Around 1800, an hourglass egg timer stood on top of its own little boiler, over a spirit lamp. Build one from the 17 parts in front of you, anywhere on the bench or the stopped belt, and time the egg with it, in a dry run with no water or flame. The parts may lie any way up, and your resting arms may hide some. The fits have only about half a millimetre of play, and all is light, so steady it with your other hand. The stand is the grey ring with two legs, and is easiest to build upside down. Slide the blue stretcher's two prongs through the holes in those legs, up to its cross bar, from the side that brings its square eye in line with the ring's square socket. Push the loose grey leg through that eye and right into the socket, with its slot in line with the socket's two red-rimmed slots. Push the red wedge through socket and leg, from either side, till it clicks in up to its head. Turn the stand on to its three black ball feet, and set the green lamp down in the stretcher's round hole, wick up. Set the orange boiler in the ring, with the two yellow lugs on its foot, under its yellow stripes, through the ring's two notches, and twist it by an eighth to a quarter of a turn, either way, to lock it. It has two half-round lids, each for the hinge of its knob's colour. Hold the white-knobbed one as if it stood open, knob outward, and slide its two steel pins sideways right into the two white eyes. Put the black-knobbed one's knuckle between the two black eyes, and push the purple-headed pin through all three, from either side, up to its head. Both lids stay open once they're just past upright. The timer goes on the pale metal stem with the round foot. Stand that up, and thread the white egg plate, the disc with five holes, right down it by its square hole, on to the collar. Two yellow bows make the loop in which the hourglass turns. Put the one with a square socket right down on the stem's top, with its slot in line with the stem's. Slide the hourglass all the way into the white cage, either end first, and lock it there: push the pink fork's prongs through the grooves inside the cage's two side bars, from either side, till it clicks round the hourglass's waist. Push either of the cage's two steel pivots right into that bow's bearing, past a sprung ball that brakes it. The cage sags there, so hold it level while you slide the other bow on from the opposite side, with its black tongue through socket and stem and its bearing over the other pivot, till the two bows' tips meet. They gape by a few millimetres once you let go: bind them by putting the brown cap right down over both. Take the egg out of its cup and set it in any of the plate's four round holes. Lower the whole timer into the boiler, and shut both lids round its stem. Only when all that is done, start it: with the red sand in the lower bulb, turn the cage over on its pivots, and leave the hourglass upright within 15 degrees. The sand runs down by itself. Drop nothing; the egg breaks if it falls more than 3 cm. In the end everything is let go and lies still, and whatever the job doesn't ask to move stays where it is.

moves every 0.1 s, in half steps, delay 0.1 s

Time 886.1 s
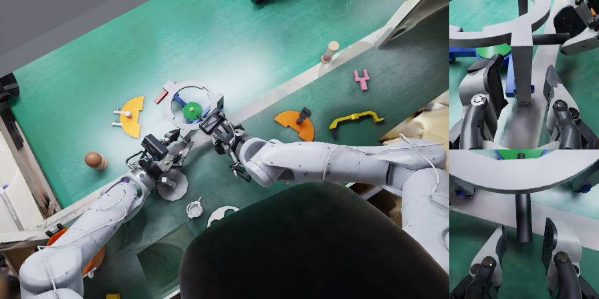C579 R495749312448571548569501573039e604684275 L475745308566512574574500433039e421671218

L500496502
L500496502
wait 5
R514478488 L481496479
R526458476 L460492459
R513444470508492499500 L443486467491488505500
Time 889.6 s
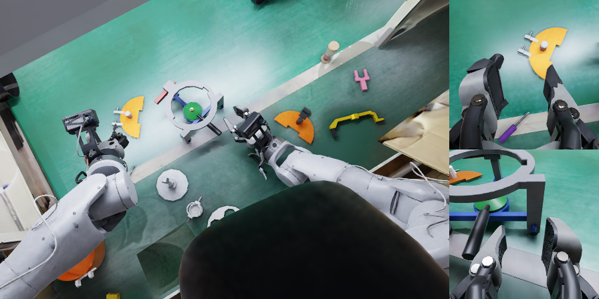C579 R504742326425510566566500575039e611694255 L425717305471566570592500539039e400644202

R501498504 L454484458493460509500e522362591
L438482444492454511500e525386571
L427486426494448511500e520422542
L426488417496448512500e510458516
L453494440497466508500e507474509
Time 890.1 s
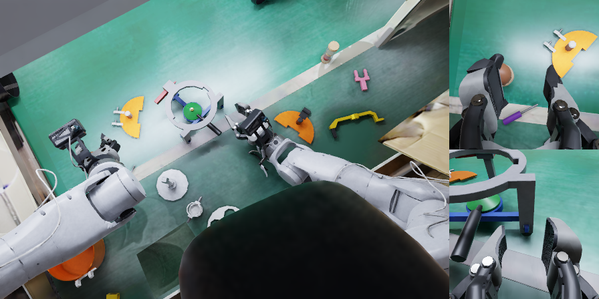C579 R505743327426510566566500575039e611693255 L416715295451567555576502565039e402626213

L472502447498476502500
L471504443502472500500
L476510448500476498500
L480514446500478498495e500488500
L475512437504474499495e502482500
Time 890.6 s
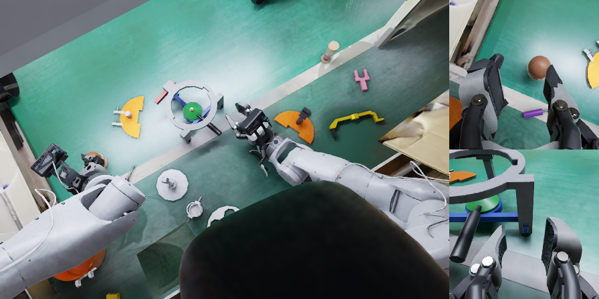C579 R505742328426510566567500575039e611693255 L408715281437566541557503582039e402625211

L475510439502478500500
L479516438501478496500
L479520430501476492500
L482524422501476492500e494488485
L489516452501486496500e505478507
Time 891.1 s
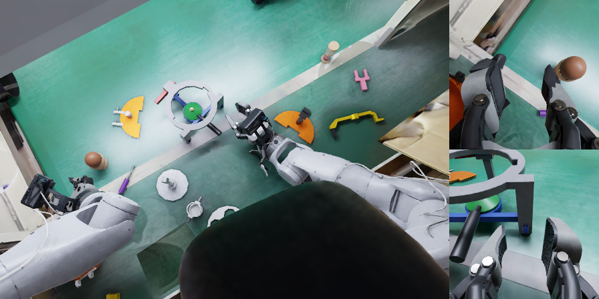C579 R505742328426510566567500575039e611693255 L402719265432567529537498593035e400624207

L497516457497490495500
L499524441497484491500
L499530429496482489500
L502524450497488491500
L508522461495490491500e502492502
